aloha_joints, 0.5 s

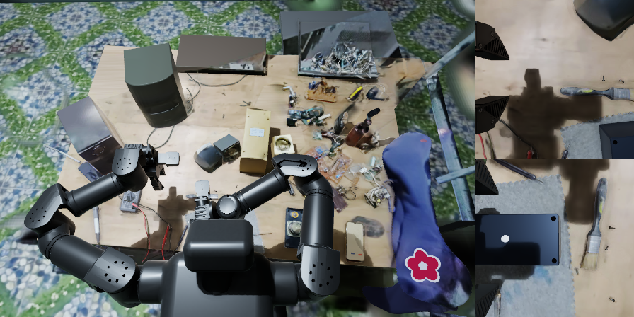R joints -84 -15 107 -128 -162 -21 -80, 211 52 98, -1 -1 -100, 12 -99 1, 108. L joints -76 66 -82 -125 -5 60 -84, 394 269 137, 0 0 -100, -100 0 0, 48. Camera -11 -50 1244, 41 0 -91, -1 -100 -1
[-1.332, 1.156, -1.439, -2.182, -0.095, 1.050, -1.473, 0.45, -1.463, -0.262, 1.862, -2.233, -2.827, -0.373, -1.388, 1.00]

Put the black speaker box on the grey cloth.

[-1.332, 1.156, -1.439, -2.182, -0.095, 1.050, -1.473, 0.45, -1.513, -0.281, 1.769, -2.287, -2.896, -0.385, -1.449, 1.00]
